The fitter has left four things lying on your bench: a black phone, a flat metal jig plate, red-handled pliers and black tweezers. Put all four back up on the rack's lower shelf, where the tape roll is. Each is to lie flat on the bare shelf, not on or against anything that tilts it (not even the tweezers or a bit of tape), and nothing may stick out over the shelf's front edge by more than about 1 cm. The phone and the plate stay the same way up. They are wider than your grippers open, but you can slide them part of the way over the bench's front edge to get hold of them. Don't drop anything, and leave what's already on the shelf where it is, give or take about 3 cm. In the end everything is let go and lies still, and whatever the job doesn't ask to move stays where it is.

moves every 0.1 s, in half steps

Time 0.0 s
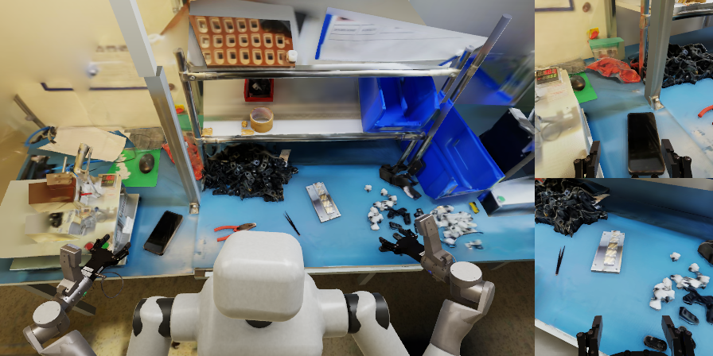C555 R602734358464558573590501544070e595726242 L384734352532527591594501467070e419734233

R493508510
R487514521502500502500
R467530546506498504500
R454544569510498503500e507516520
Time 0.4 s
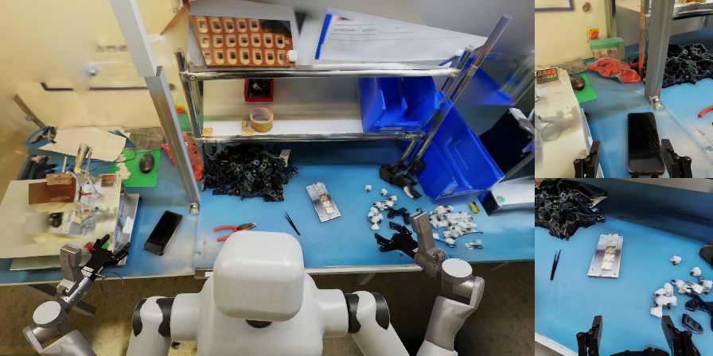C555 R599738365464555575590501543070e595729244 L384734352532527591594501467070e419734233

R435556586512500505494e506524530
R425566593510502507494
R415564595512502507489
R415562595512504505492
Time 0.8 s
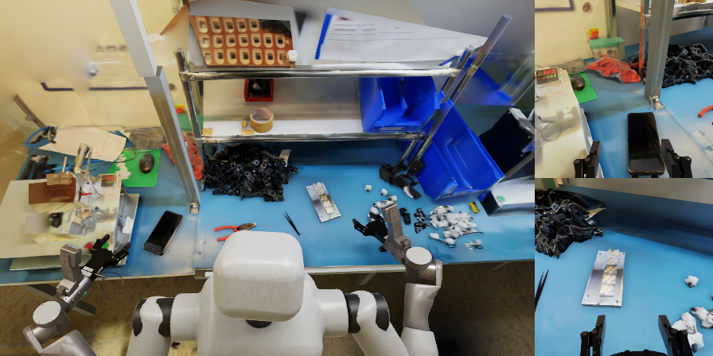C555 R586752384465548581592499540061e595736252 L384734352532527591594501467070e419734233

R413562593512508507489
R411560593510508507493
R417554583510508507500
R424546577510508505500
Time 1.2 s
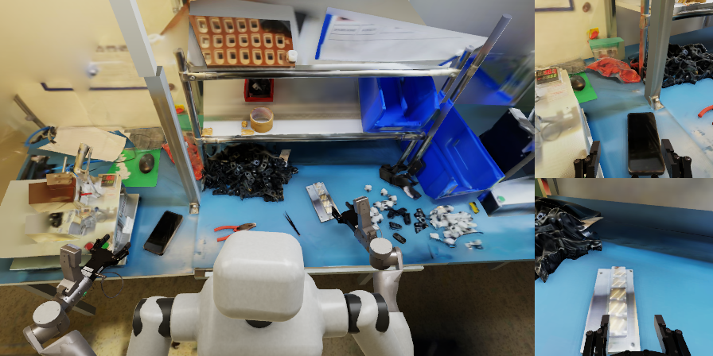C555 R571764402471540587595499533053e590746263 L384734352532527591594501467070e419734233

R447534551506506506500
R464518534
R485508517
R494502506
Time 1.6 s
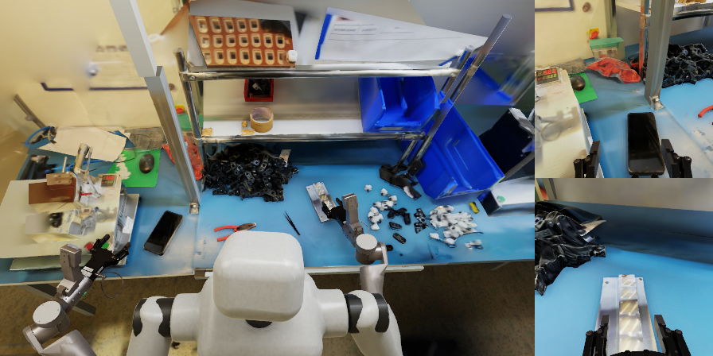C555 R565767408471538588595500531053e587751269 L384734352532527591594501467070e419734233

hold
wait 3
R495504512
R491508523
R484518541
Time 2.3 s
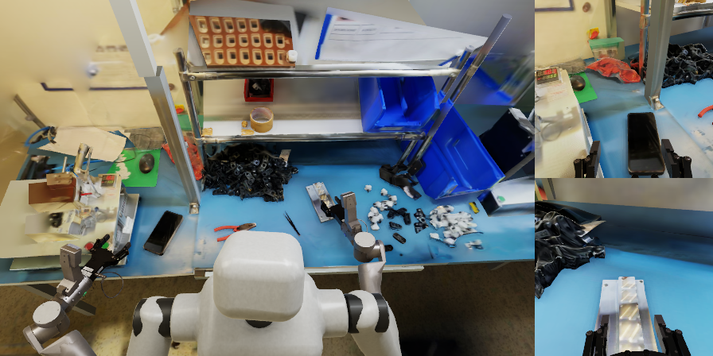C555 R564769411471538588595500531053e586752272 L384734352532527591594501467070e419734233

R481526553
R484530537
R493532518
R498534504
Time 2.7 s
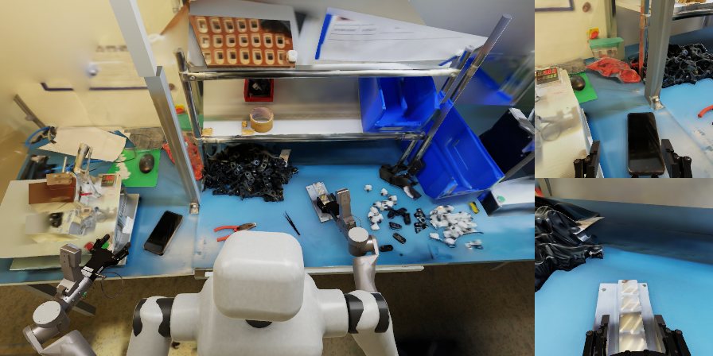C555 R562775417471537588595500531053e584754278 L384734352532527591594501467070e419734233

R498530500
R498516500500500500460
R498508500500500500460
R498506498498500500460
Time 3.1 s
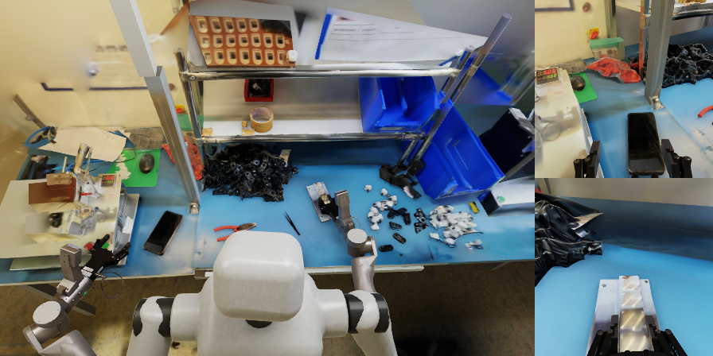C555 R561777418471537588595500531032e584754278 L384734352532527591594501467070e419734233

R500506498498500500469
R500506498498500500469
R500504498498500500469
R500496498
R500488498
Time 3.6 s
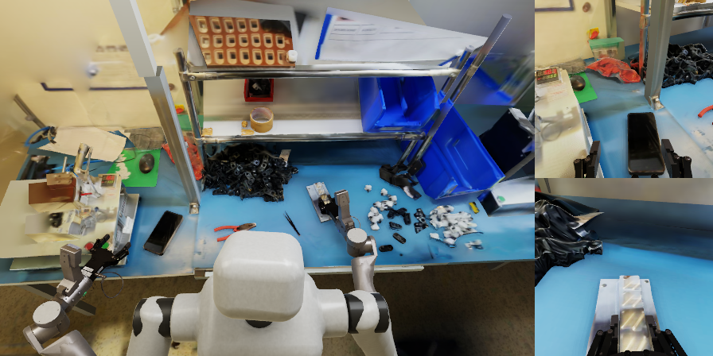C555 R561777417471537588595500531032e584754278 L384734352532527591594501467070e419734233

R500468498
R500450500
R500448502
R500456504
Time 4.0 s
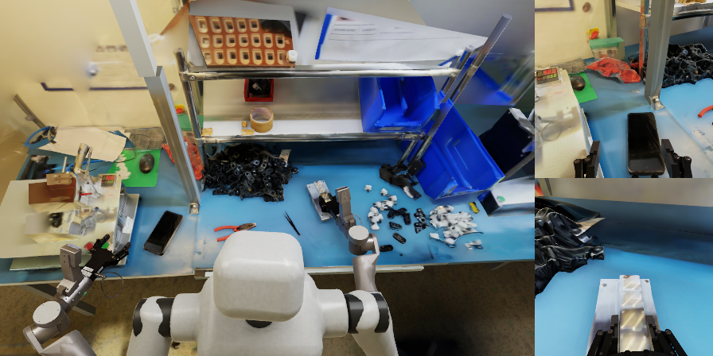C555 R561772417471539587595501531032e585754278 L384734352532527591594501467070e419734233

R502472504
R502480506
R500486504
R500486504
R500486502
R500486502
R500486504
R500488504
R500488502
R500488502
R500488502
R500488502
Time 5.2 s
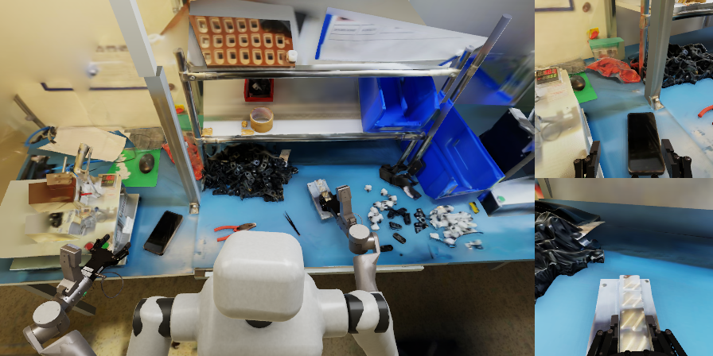C555 R561770417471539588595501531032e585754278 L384734352532527591594501467070e419734233

R500488502
R500490502
R500494502
R500496502
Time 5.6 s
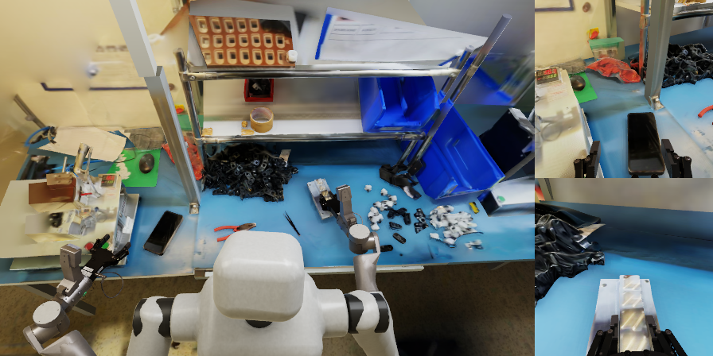C555 R561769417471538588595500531032e585754278 L384734352532527591594501467070e419734233

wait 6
R502486498
R504474496
R510440491502496500490
R511414487
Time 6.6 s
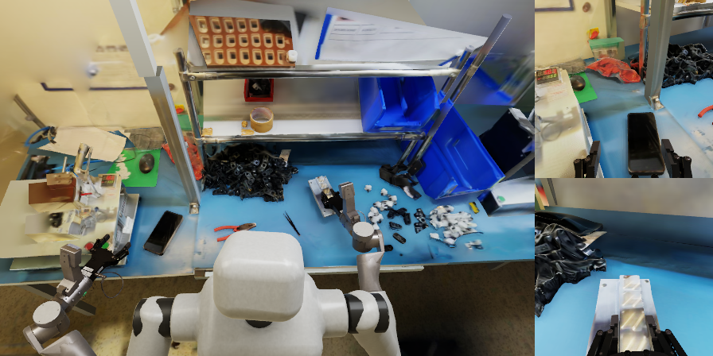C555 R562763416470538587595501532032e586753279 L384734352532527591594501467070e419734233

R517384487504496498490
R515370487504494500490
R519360491504496500490
R520358495504496498490
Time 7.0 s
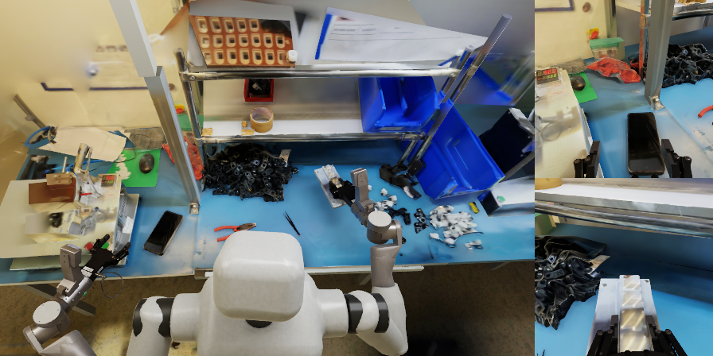C555 R565736413466538586593502536032e593750287 L384734352532527591594501467070e419734233

R514356507506500498490
R513356517506504498490
R505378548506510500490
R501396578506514500490
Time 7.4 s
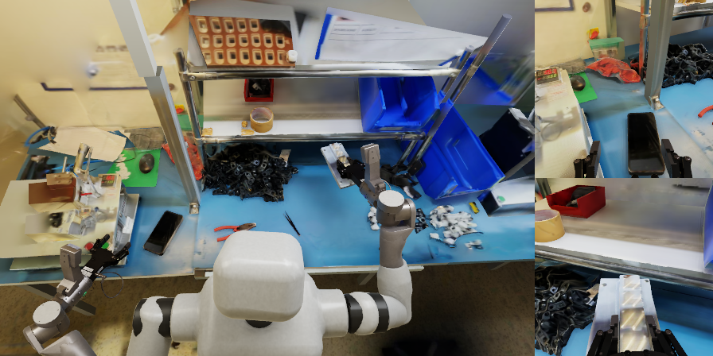C555 R567711419470535589595501531032e598744306 L384734352532527591594501467070e419734233

R498444596500514498490
R500468604500516496490
R492488605498512500490
R490494599498510500490e486462571
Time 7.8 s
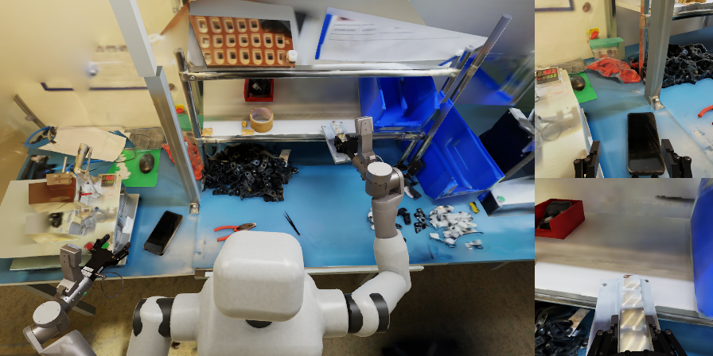C555 R567705437479536591597500522032e598736323 L384734352532527591594501467070e419734233

R498500598498512500490e492458561
R502504596498512500490
R504506598498510500490
R502508596498510500490
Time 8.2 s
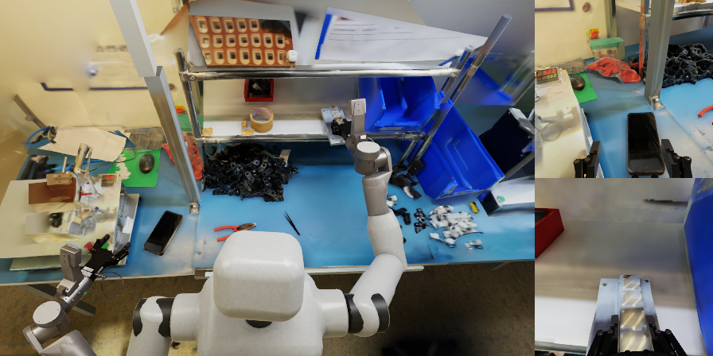C555 R567706457487537592599500514032e595729335 L384734352532527591594501467070e419734233

R508510596500510500490
R508512596500508500490e475452550
R509520580498506500490e476456543
R506520568498506498490
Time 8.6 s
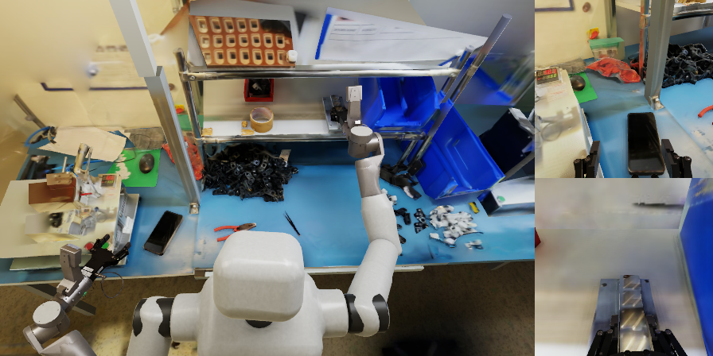C555 R570708475492537593600500508032e590721344 L384734352532527591594501467070e419734233

R501520544
R494520526
R497512512
R496508504
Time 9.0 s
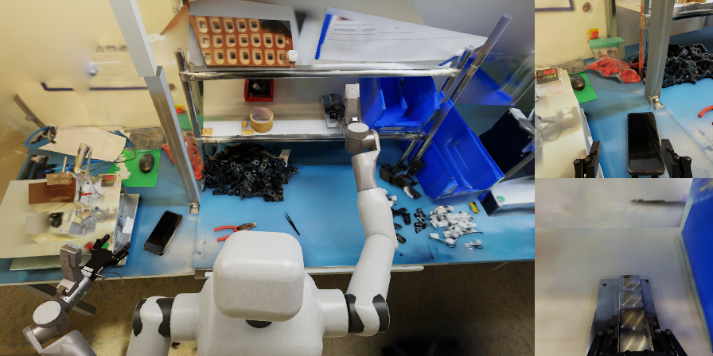C555 R570712481494537593600500506032e587718347 L384734352532527591594501467070e419734233

hold
hold
hold
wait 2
R500506500
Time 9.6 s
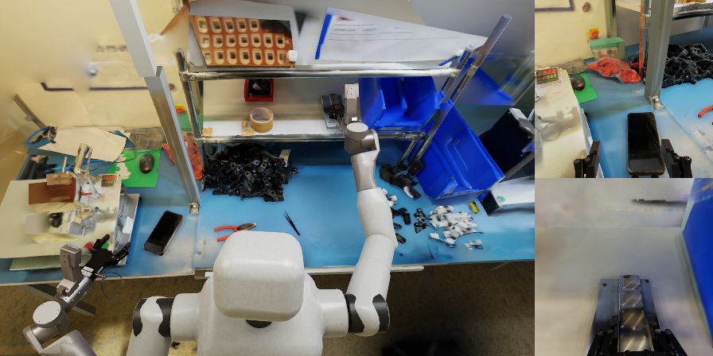C555 R569712482494537593600500507032e587718347 L384734352532527591594501467070e419734233

R500514500
R500514498498500500515
R500512498498500500515
R502506498500500500513
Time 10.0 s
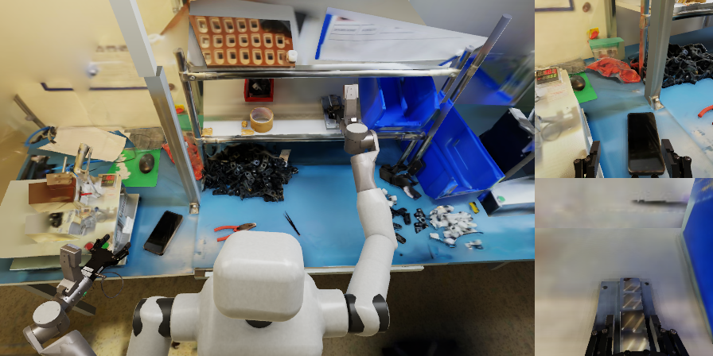C555 R569712482494536593600500507044e587718347 L384734352532527591594501467070e419734233

R502510498
R502514498
R504514498
R504516498
R504504492496498500500
R503490488496496500500
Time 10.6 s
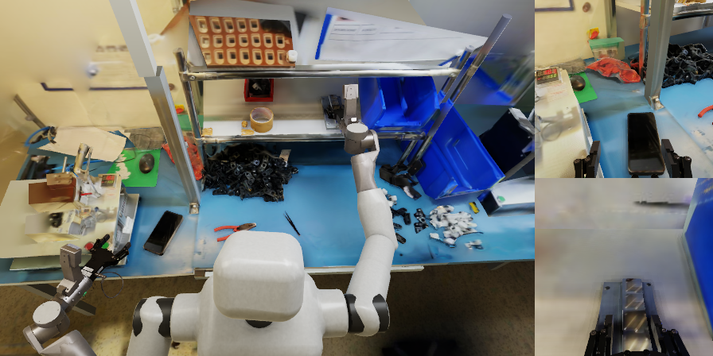C555 R569711481492536593600500508045e587719347 L384734352532527591594501467070e419734233

R492482466498492500500
R479480447500488498500
R466498430498480498500
R457510420498474498500
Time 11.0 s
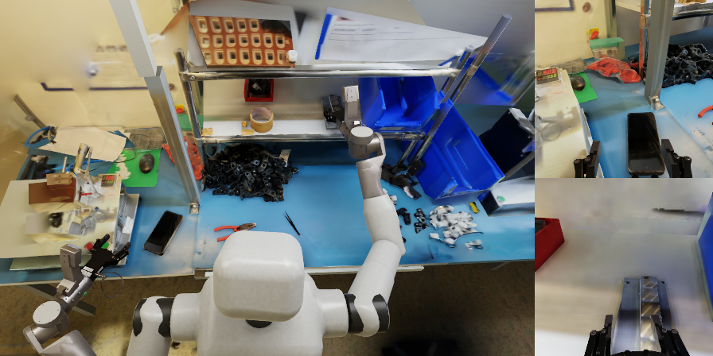C555 R562705470481535592598500520045e593720342 L384734352532527591594501467070e419734233

R457516418498472496500
R455518416498470496500
R455518416496470496500
R457520418496472494500
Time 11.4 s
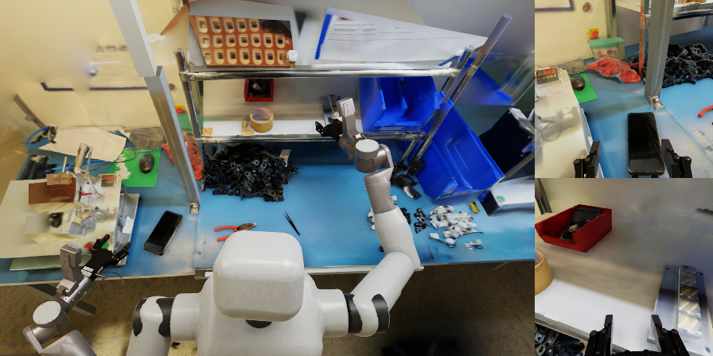C555 R551705454462535585591498542045e602722333 L384734352532527591594501467070e419734233

R455522420496472494500
R453524419496470496500
R451530419496468496500
R451536419496468496500
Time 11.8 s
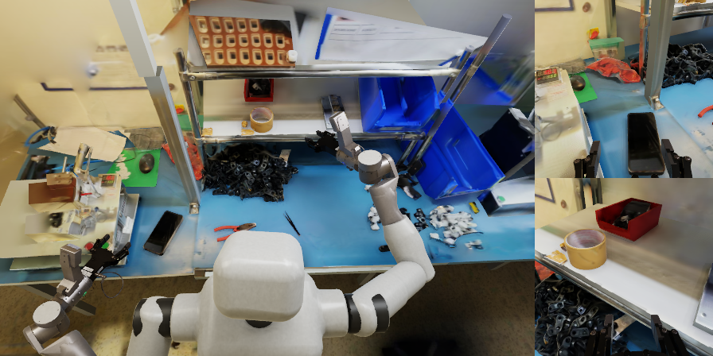C555 R541707439446536576580497559045e608721326 L384734352532527591594501467070e419734233

R445550421494464494507
R441564421494462494507
R440578425494462494508
R434588428492460494500
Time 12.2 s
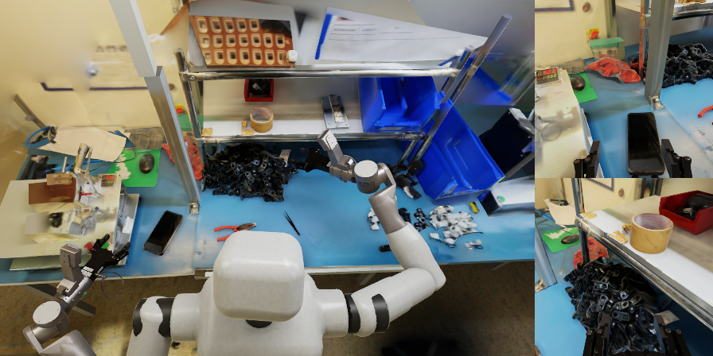C555 R526717422426539555557495582053e613720320 L384734352532527591594501467070e419734233

R432596430492456496505
R432600434492456496500
R430608436490456495505
R424604436492456494500
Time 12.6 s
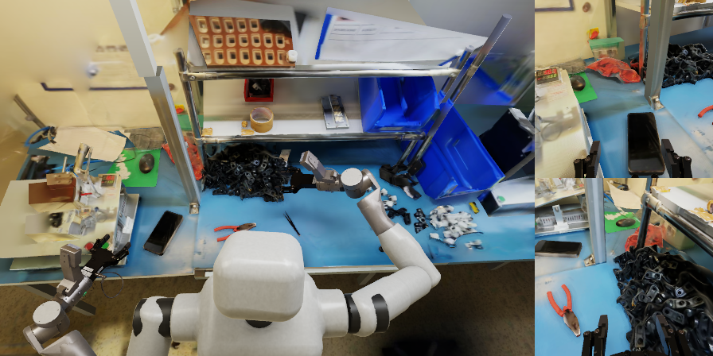C555 R510735407413542526527496596058e610723322 L384734352532527591594501467070e419734233

R426600440494456496500e454538533
R424600438494454496500e444540535
R424602438492456496500
R424600438494456496500
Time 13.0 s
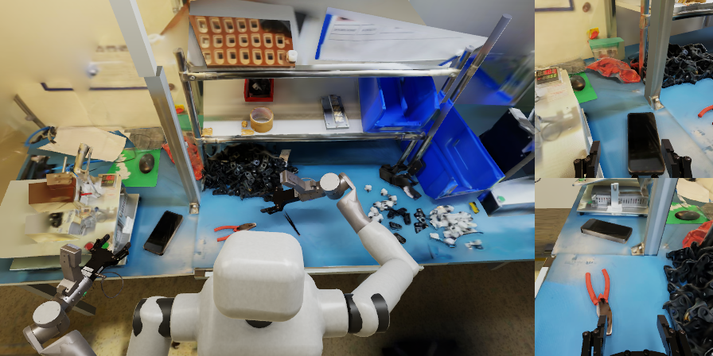C555 R495754395411545495493497600059e599729330 L384734352532527591594501467070e419734233

R433588448494462496500
R441578453494466496500
R460556468496476496500
R475538481496486496500
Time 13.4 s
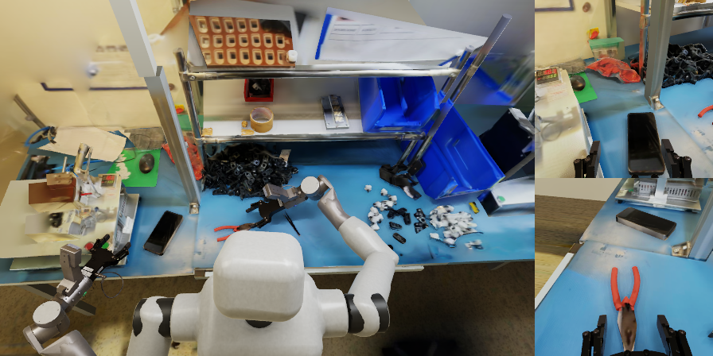C555 R485767386415546475471499596060e588732337 L384734352532527591594501467070e419734233

R490520493e495488514
R498510496e506488508
R506510500
R506508500
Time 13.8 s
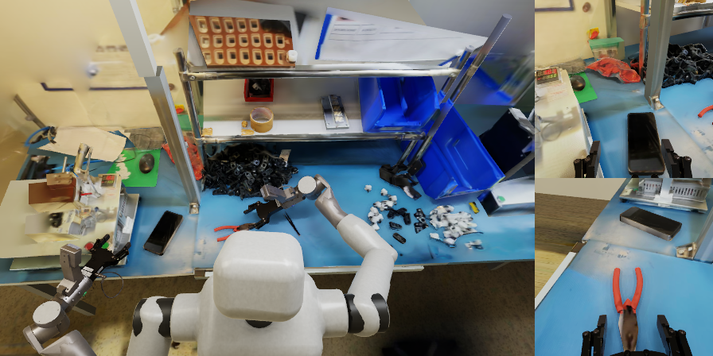C555 R483768386416547473469499595060e587731339 L384734352532527591594501467070e419734233

R504508498
R504508500
R504508498
R504508498
R504508498
R504508498
R504508498
R504508498
R502508498
R500506498
hold
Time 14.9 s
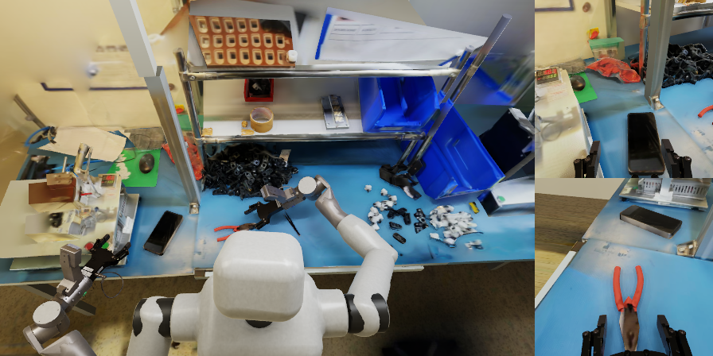C555 R484768386416547473469500595060e588731338 L384734352532527591594501467070e419734233

hold
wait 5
R486504495
R471510490
R455522481
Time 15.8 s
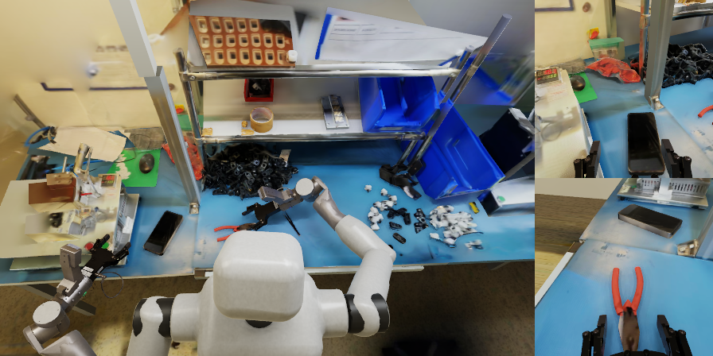C555 R480771385416547474470500596060e586732339 L384734352532527591594501467070e419734233

R447532477
R463538482e480504507
R485540491e488500507
R500536500
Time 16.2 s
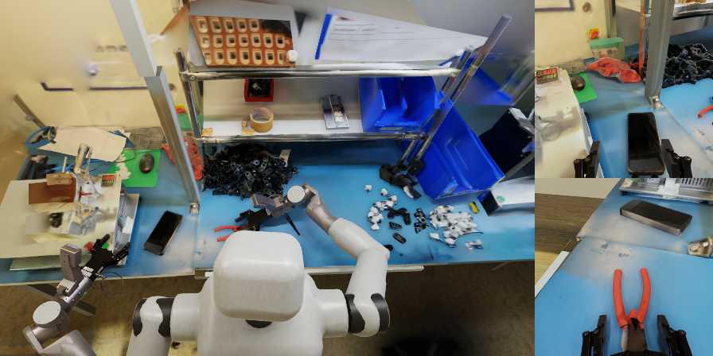C555 R474778382416547473470501595060e583733339 L384734352532527591594501467070e419734233

R498528502
R498516500502498500460
R498506498500498500460
R500504498500500500460
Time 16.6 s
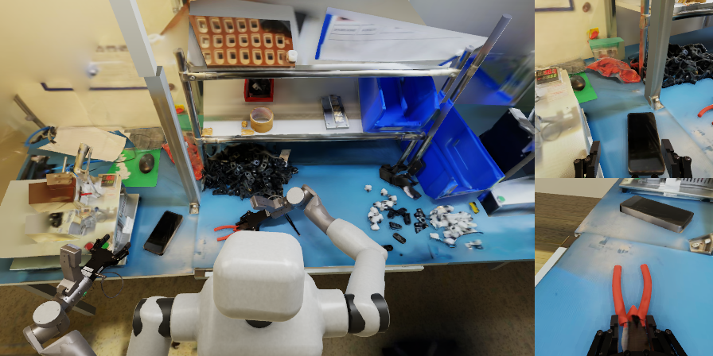C555 R474780382416546473469500595032e581734339 L384734352532527591594501467070e419734233

R502504500500500498469
R502504498500500498468
R502504498500500498468
R502496498
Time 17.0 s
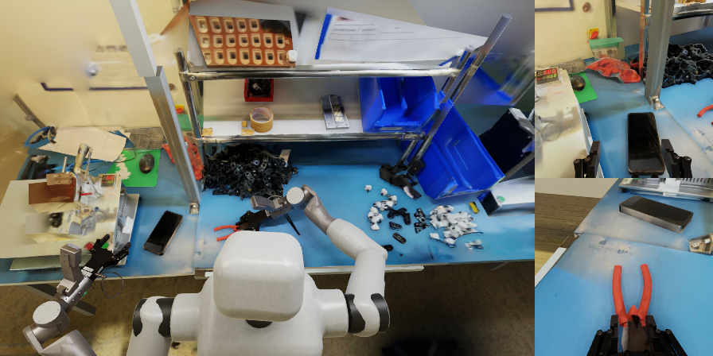C555 R474780382416546473470500595032e581734339 L384734352532527591594501467070e419734233

R504486498
R502468500
R500450502
R498448504e517476513
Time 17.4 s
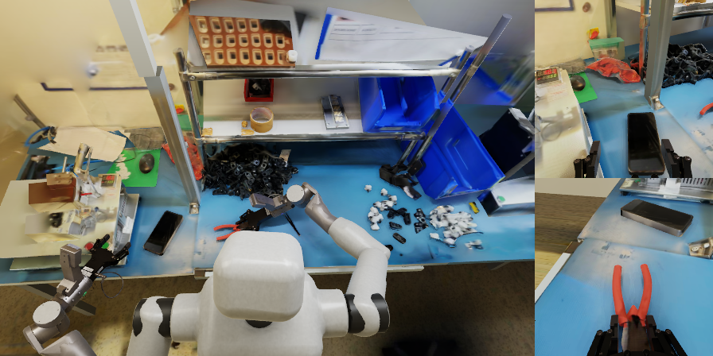C555 R474775382416547473470502595032e583732340 L384734352532527591594501467070e419734233

R500462504e515476511
R502482504
R500490502
R498492502
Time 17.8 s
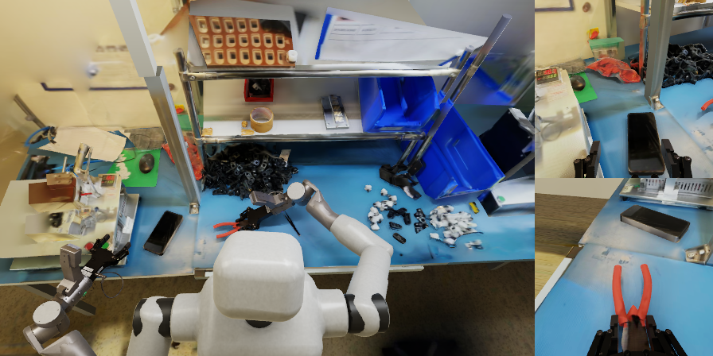C555 R474772382416547473470501595032e585730341 L384734352532527591594501467070e419734233

R498492502
R498492502
R498492502
R500492502
R500494500
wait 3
R508488506500504502490
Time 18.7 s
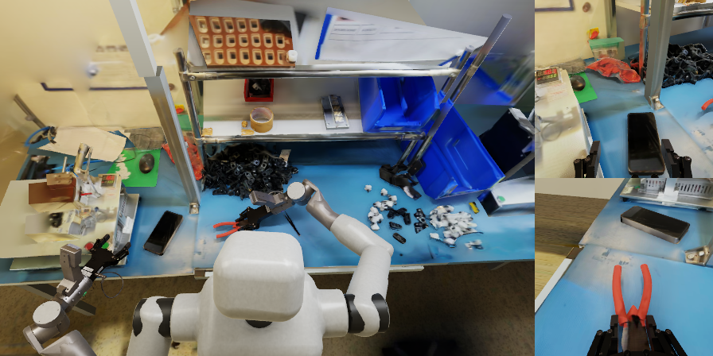C555 R474772382416547473469501595032e585730341 L384734352532527591594501467070e419734233

R515476511500510502490
R535452524500522504490
R552432531500528506490
R571414544500536506490
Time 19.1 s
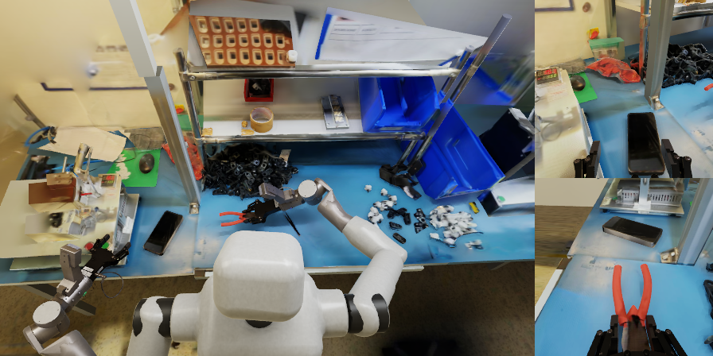C555 R480763387412545485483500599032e593728337 L384734352532527591594501467070e419734233

R577404548500542508490
R581400547502544508490
R581402545502544506490
R581402547504544506490e549486443
